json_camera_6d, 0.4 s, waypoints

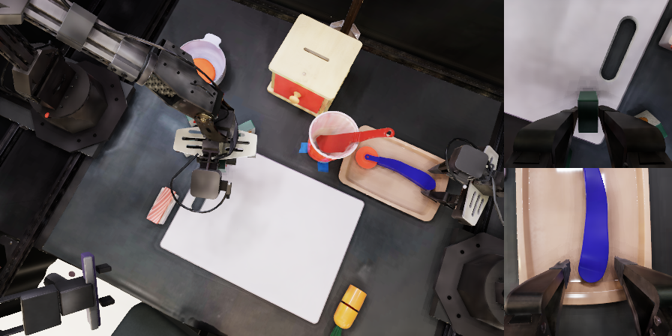R 380 30 701, -47 -5 88, 43 -88 19, 46. L -65 -14 694, 0 39 92, -100 -7 3, 20. Camera 717, 0 -23 -97
{"right": {"position": [0.380, 0.030, 0.701], "rotation": [-0.766, -0.470, -0.439, 0.434, -0.881, 0.187], "gripper": 0.046}, "left": {"position": [-0.065, -0.014, 0.694], "rotation": [-0.079, 0.917, -0.391, -0.997, -0.074, 0.026], "gripper": 0.020}}

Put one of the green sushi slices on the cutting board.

{"right": {"position": [0.371, 0.019, 0.649], "rotation": [-0.786, -0.446, -0.428, 0.389, -0.895, 0.219], "gripper": 0.040}, "left": {"position": [-0.069, -0.012, 0.706], "rotation": [-0.092, 0.917, -0.389, -0.996, -0.090, 0.023], "gripper": 0.034}}
